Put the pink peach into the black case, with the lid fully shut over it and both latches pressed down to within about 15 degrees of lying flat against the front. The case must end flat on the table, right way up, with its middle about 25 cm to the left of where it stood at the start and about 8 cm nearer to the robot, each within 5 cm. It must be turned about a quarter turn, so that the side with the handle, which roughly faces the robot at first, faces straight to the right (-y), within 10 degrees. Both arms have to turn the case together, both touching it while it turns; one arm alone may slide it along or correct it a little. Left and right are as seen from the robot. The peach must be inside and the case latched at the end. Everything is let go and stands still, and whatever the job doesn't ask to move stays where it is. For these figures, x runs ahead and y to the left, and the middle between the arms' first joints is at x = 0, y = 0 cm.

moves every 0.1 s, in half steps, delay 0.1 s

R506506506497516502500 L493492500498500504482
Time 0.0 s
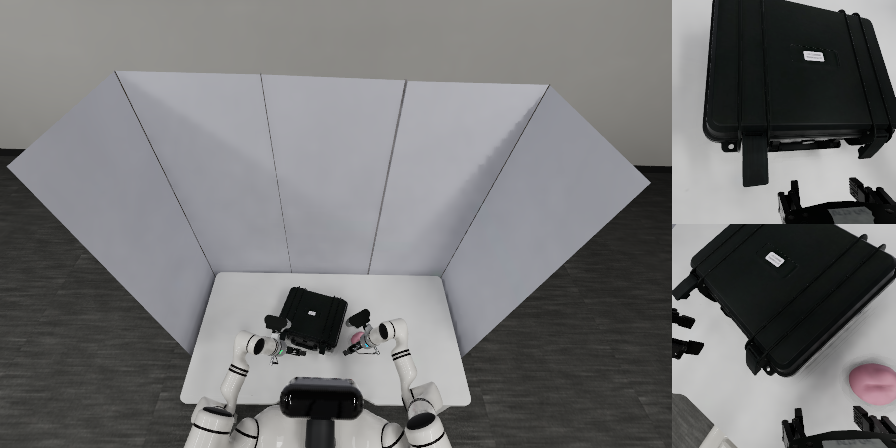C550 R526822358468594512580520556062e568752298 L472821356535591521591472470062e423757291

R512510512492532502500 L487484501495500508482
R513514511492538502500 L484480505496500509488
R510512513493538504500e512498497 L483480503496500509500e475480536
R510512513493538504500e519496500 L483480503494500510500e471476538
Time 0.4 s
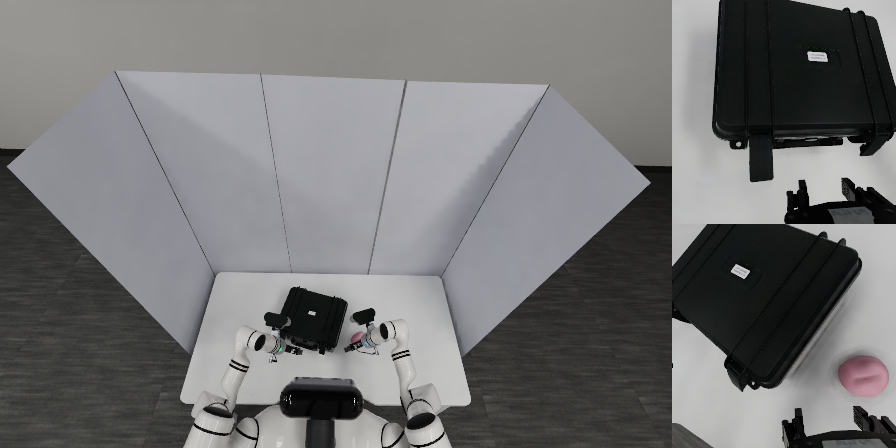C550 R528824361469594515591525532062e568753298 L469818356530594518593476472045e422755295

R520514514492538502500 L481480504495502512500
R519514512493538504500 L483482503496502509500
R514514512493538504500 L483482503496502509500
R512514512491538505500e510498501 L481482507494500510500
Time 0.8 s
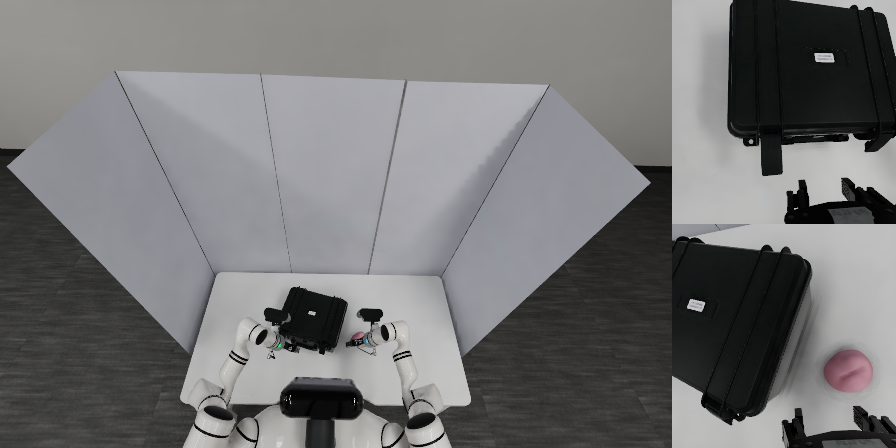C550 R532827364471594519596528504062e569753297 L465814356523596515594482471045e419751302

R510514513492538507500e514496504 L482484508494500510500
R517510518496536505500 L481486511494500510500
R517512513495536503500 L481488511494500510500e495478531
R508510505495522503500 L488494507499500505500e493484520
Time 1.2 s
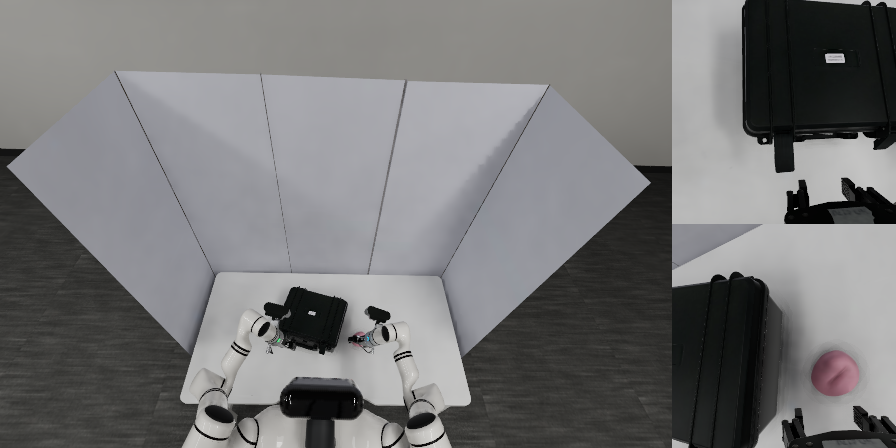C550 R534829367473594522592532477062e570752297 L462811358517598511595487472045e420748307

R505508504496520505500e514496504 L488498507499500505500
R506508510496528505500e516494504 L487498510497500506500
R513508511497522502500 L488498512497500506500
R512508509497520502500 L493500511496500505500
